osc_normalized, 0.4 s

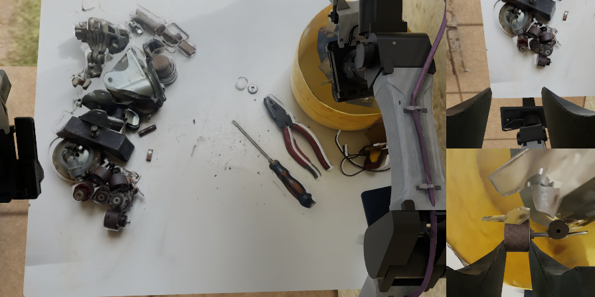R 440 -233 123, 29 7 -95, 18 -98 -2, 24. L 275 273 299, 46 -1 -89, -1 -100 1, 57. Camera 148 -6 953, 22 -1 -97, -3 -100 0

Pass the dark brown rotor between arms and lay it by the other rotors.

[-0.136, 0.081, 0.248, 0.110, -0.171, 0.228, 1.00, 0.021, -0.302, -0.085, -0.257, 0.135, -0.167, -0.28]
